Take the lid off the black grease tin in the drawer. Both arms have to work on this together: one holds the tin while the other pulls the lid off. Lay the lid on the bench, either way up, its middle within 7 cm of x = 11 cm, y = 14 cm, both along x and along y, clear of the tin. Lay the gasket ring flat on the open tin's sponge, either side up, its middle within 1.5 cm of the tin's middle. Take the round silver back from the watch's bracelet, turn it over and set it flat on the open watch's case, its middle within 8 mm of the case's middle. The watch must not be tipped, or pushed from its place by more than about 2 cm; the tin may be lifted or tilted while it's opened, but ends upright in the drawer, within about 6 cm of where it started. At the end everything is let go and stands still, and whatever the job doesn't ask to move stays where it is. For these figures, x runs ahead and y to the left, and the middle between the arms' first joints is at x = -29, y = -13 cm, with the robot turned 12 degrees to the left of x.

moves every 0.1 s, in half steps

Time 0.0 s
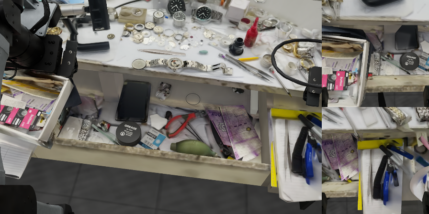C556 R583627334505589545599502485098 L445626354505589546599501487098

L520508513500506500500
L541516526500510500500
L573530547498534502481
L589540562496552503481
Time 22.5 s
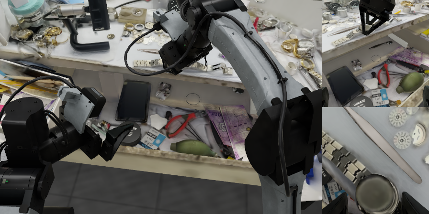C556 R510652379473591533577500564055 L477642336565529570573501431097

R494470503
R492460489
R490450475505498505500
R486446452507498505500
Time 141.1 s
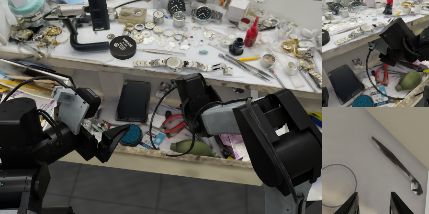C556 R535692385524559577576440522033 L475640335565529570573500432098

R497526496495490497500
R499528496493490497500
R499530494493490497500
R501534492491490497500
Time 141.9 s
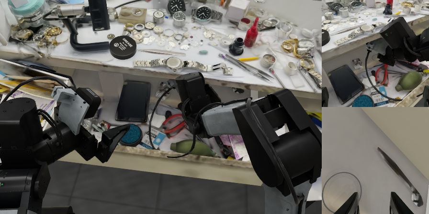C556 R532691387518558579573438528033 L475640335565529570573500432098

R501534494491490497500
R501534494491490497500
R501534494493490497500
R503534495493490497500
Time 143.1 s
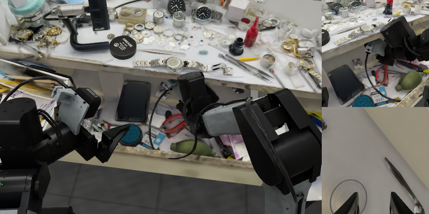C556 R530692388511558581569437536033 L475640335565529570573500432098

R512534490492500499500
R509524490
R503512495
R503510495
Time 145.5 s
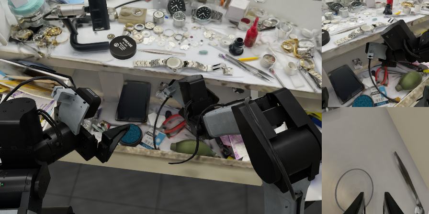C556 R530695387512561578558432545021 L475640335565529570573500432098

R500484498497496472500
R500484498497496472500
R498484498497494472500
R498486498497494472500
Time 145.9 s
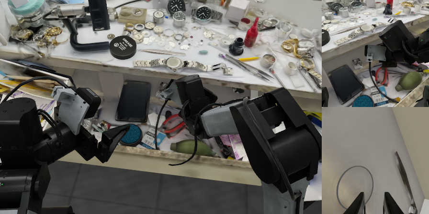C556 R530695386515561578549427548021 L475640335565529570573500432098

R498486498497494472500
R498486498497494472494
R497486496495496472494
R499486496495496472500
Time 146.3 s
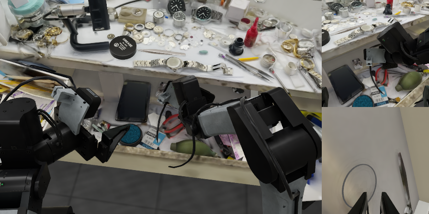C556 R530696386518562577539424552015 L475640335565529570573500432098

R500484498495498472500
R501484496495498472500
R501484496495498472500
R501484496495498472500
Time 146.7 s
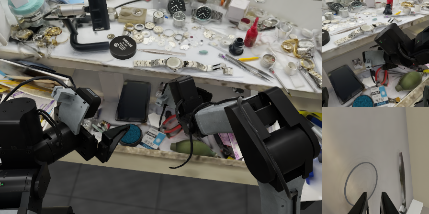C556 R530696385522562575532422555015 L475640335565529570573500432098

R499484496495498472500
R499484496495498472500
R499484496495498472500
R501486496496500474500
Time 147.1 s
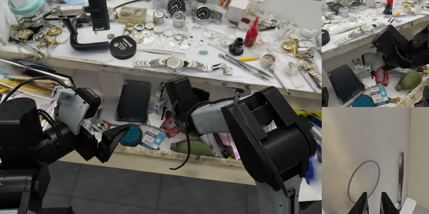C556 R530696385527562574522421558015 L475640335565529570573500432098

R503486493496500474500
R507486491496506476500
R510488488494512479500
R514490487495516481500
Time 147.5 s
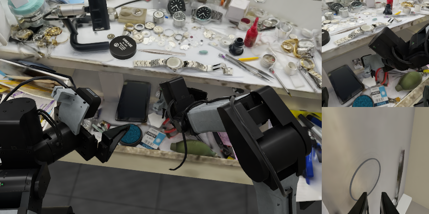C556 R530696385532561573517421559015 L475640335565529570573500432098

R516492485495518483500
R512490488496514487500
R511492490496510490500
R509492492497506492500
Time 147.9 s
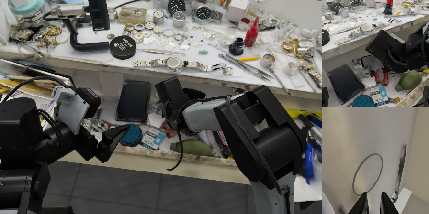C556 R531696383539560570516421559015 L475640335565529570573500432098

R507490495499506492500
R507490495499504492500
R507490495499504492500
R506492497499504494500
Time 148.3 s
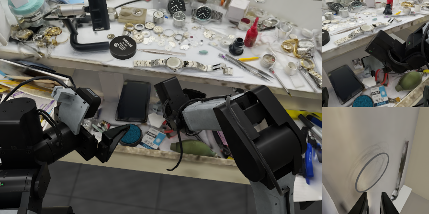C556 R532696383541560569515421560015 L475640335565529570573500432098

R500492500
R493490505
R491490510505498503500
R489490510507498505500
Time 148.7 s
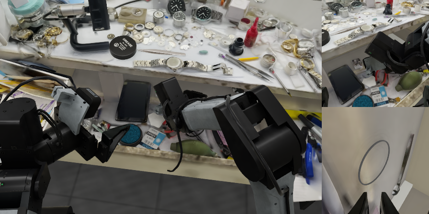C556 R533696381544560566514422562015 L475640335565529570573500432098

R489490510507498505500
R489490510505498505500
R489490510505498505500
R489490510505498505500
R492496512505498505500
R494502511505496505500
R494504511505496503500
R495506509502494502500
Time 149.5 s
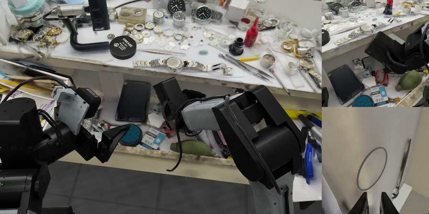C556 R532696382542560568514421560015 L475640335565529570573500432098

R497506509502492502500
R499506506500490502500
R501506504498490502500
R502506502498490500500
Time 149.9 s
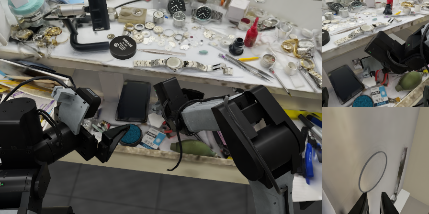C556 R530696384538559571513421560015 L475640335565529570573500432098

R504506501496490499500
R506506499496490499500
R506506499496490499500
R506506499496490501500
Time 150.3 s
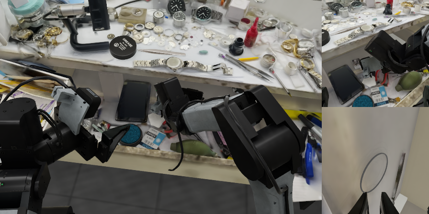C556 R529696385536559572510421560015 L475640335565529570573500432098

R506506497496490501500
R508506497494492501500
R509506494494494501500
R509506494494494501500
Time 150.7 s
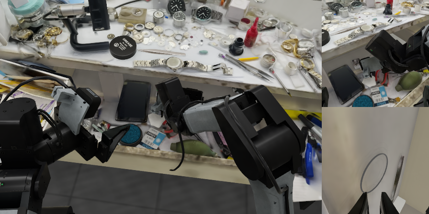C556 R529696385534559573508420560015 L475640335565529570573500432098

R509506494494496501500
R511506492494496501500
R511506492494498501500
R511506492
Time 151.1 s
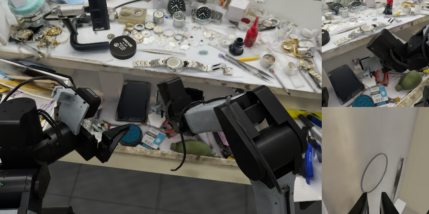C556 R528696386531560574508421560015 L475640335565529570573500432098

R511506492
R511506492
R509506492
R509506492
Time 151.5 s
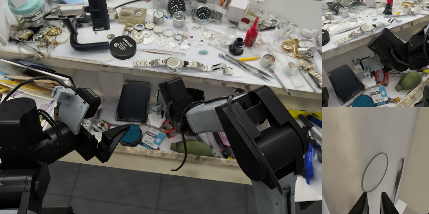C556 R529696385530560574508421561015 L475640335565529570573500432098

R509504494
R507504495
R505504495
R506504497
R506504497
R506504497
R504504497
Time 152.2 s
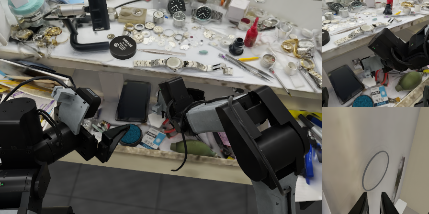C556 R529696385531561574508421561015 L475640335565529570573500432098

R504504497
R504504497
R502504498
R502504498
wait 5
R500490500503500504495
R498480502505500507495
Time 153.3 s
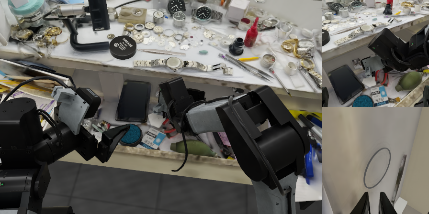C556 R530697385532561573508422562012 L475640335565529570573500432098

R495476505508502513500
R487474508512502520500
R481472509514502526500
R478470512517502530500
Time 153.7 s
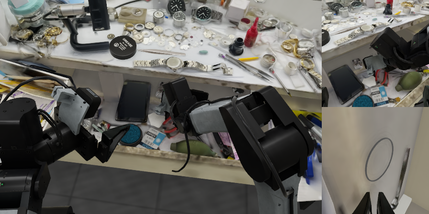C556 R532697384532562572512422562009 L475640335565529570573500432098

R472470513519502531500
R466470516520500533500
R464468516522498533500
R462466516522498533500
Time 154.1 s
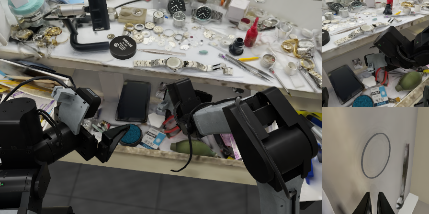C556 R533697383529562573523422558009 L475640335565529570573500432098

R460466517522498535500
R458466517520498535500
R456464517520496537500
R452464518520496537500
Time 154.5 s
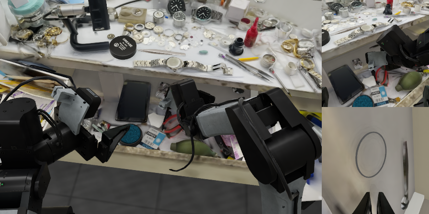C556 R533697383525563574532423555009 L475640335565529570573500432098

R450464518523496539491
R449464521523496539491
R447460525523498539500
R447458525523498539500
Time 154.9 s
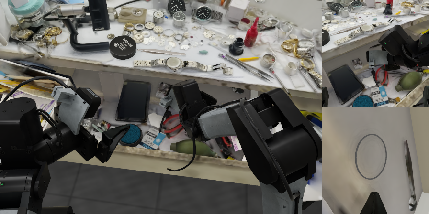C556 R532698383522563575542425551000 L475640335565529570573500432098

R445458525523498539500
R443458526523498541500
R443458526523498543500
R441458524523498543500
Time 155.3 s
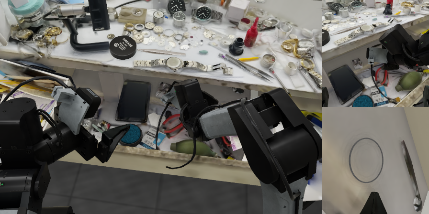C556 R532698384519563575551428547000 L475640335565529570573500432098

R439460524523498543500
R439462524521498543500
R439462524521498543500
R439464524521498543500
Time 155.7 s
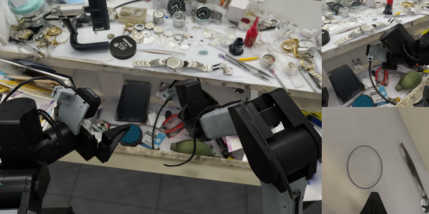C556 R530698384515563576561434543000 L475640335565529570573500432098

R441466524521498541500
R445466523521500539500
R447468523520500537500
R500500500500500500500
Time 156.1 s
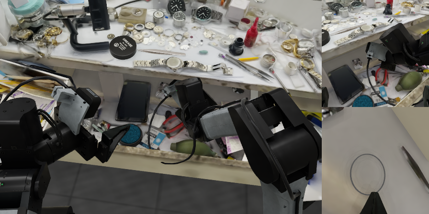C556 R529697385511563577570440539000 L475640335565529570573500432098

R500500500500500500500
hold
R490498500
R488498500
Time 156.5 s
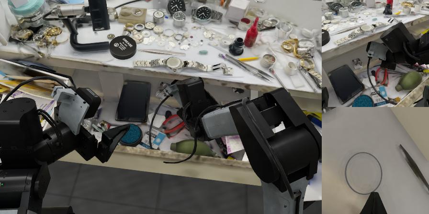C556 R530697385511563577570440538000 L475640335565529570573500432098

R488498500
R486492500502496502514
R486488500502496502507
R484486501
R476488500500494502500
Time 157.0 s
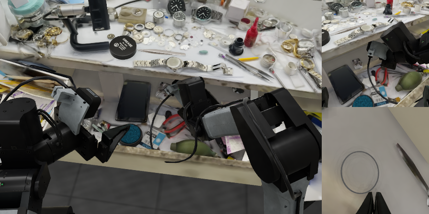C556 R531697385512562577570440538005 L475640335565529570573500432098

R470482503502494502500
R466480504504494501500
R464478506506494501500
R465476508507496503500
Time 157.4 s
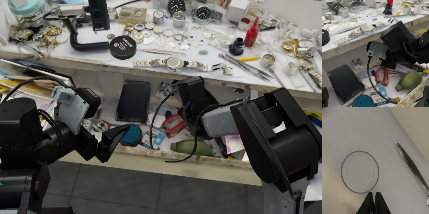C556 R531697385513563576570439538005 L475640335565529570573500432098

R465476508507496503500
R465476508507494503500
R465476508509494505500
R465476510509494505500
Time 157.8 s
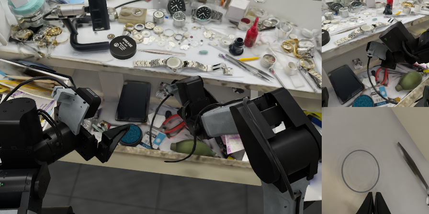C556 R531697385514564576569439538004 L475640335565529570573500432098

R465476510509494505500
R465476508509494505500
R467478510509494505500
R474478513509496507500
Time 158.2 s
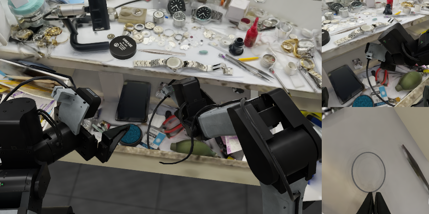C556 R529697384514564576568438539004 L475640335565529570573500432098

R484478515509498507500
R490478516509500507500
R494478515509500505500
R496480515509500505500
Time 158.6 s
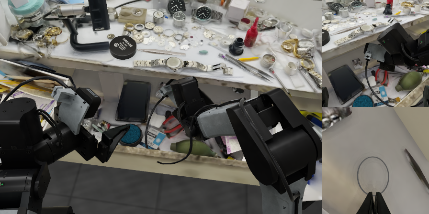C556 R527697384511564576568439540004 L475640335565529570573500432098

R498482512509502503500
R500484510507502503500
R501488508
R503492506
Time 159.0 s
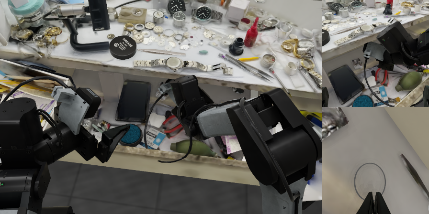C556 R526695386510562578569439539004 L475640335565529570573500432098

R503494504
R502496502
R502496500
R504498499
R504498499
hold
R497494494499496496500
R492490489497492492500
R488488478494488489500
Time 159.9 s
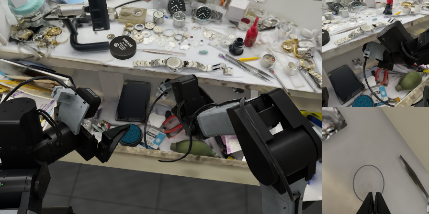C556 R526694386510561578569439539004 L475640335565529570573500432098

R484488466492484487500
R480492453489482486500
R482502442487482486500
R488510451488486488500
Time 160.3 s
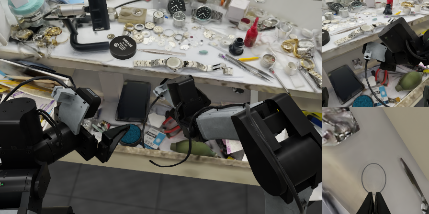C556 R523691381508562578564437544004 L475640335565529570573500432098

R491508457489492494500
R493506461490496500500
R493504459490498502500
R494502463492500503500
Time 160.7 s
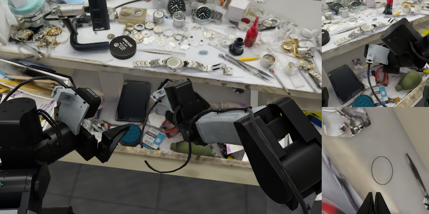C556 R522691378507565576562438547004 L475640335565529570573500432098

R492500467493502507500
R495502468493504507500
R497502468493504507500
R495502470495504507500
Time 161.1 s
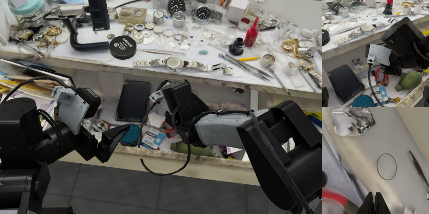C556 R520690375506566575565441547004 L475640335565529570573500432098

R498502474495502505500
R501504480
R503508483
R504510485
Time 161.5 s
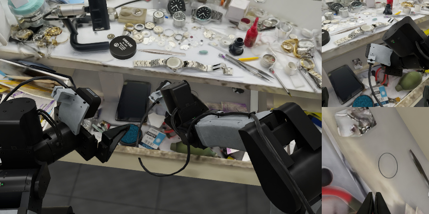C556 R519689374505566575567442547004 L475640335565529570573500432098

R504510485
R504510487
R502510489
R501508492
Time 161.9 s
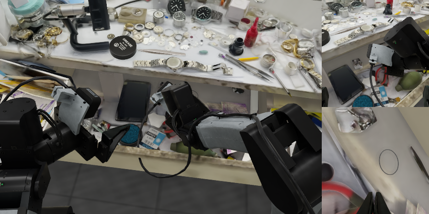C556 R520690372506567574567443547004 L475640335565529570573500432098

R499506494
R497504496
hold
hold
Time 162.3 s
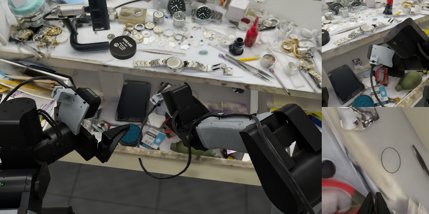C556 R520690372505568573567443548004 L475640335565529570573500432098

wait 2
R502504514504498499500
R506510525506498497500
R511514539510496496500
R512522549510496496500
R517528556510502500500
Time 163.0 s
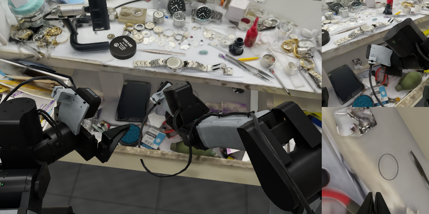C556 R521691375504566575566441547004 L475640335565529570573500432098

R516524560511506506500
R507510552512504508500
R500500549514506512500
R500498547515508516500
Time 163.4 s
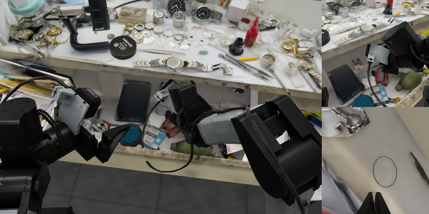C556 R522694379504563577568442544004 L475640335565529570573500432098

R501502542513512518500
R507508539510514521500
R506506536510516523500
R506506536510518523500
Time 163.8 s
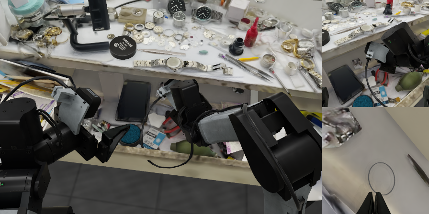C556 R522694382503561579574445539004 L475640335565529570573500432098

R506506536510518523500
R506508536510518523500
R508508535510518523500
R508508533510516521500
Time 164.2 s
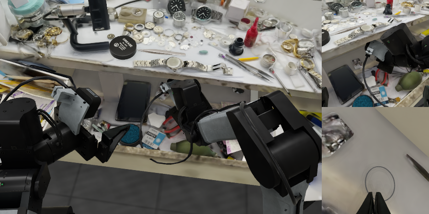C556 R523695384503559580582452532004 L475640335565529570573500432098

R507506529509514519500
R507504527509512515500
R506504525509512515500
R506508525506512513500
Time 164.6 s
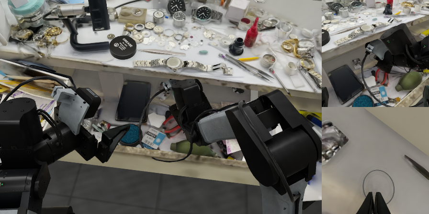C556 R523695385503558582586457527004 L475640335565529570573500432098

R508510525506512513500
R510510525506512511500
R510508525506512511500
R508508525506512511500
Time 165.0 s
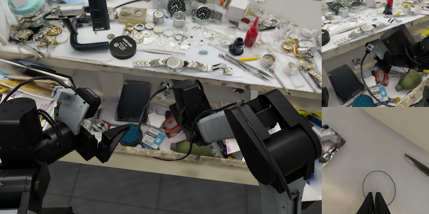C556 R523695386503557582589461524004 L475640335565529570573500432098

R508508525506512511500
R510508525508512511500
R510508523508510509500
R512506520505510505500
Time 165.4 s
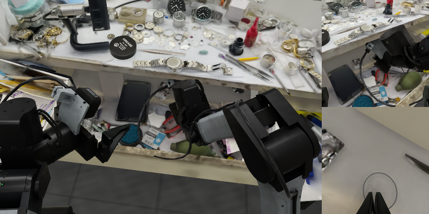C556 R523696386503557582591465521004 L475640335565529570573500432098

R512506520505508503500
R511506518505508503500
R511506518504508501500
R511504516504506501500
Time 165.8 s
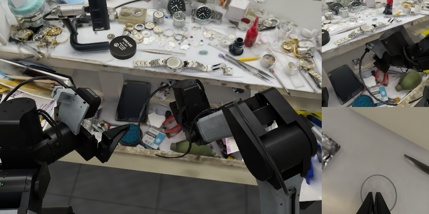C556 R523696388504556583592466519004 L475640335565529570573500432098

R508502511
R505500505
hold
hold
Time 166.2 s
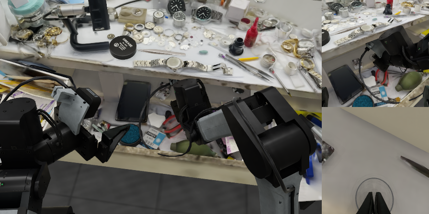C556 R524696389505555584592466517004 L475640335565529570573500432098

hold
R498502500501502504500
R498502500501504508500
R498502502504506512500
R498504502504508513500
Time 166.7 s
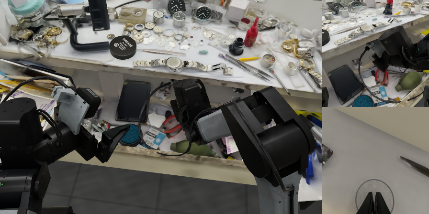C556 R524696389505554584594469515004 L475640335565529570573500432098

R500504502505508515500
R502506500503508516500
R504506497503510516500
R504508497503510516500
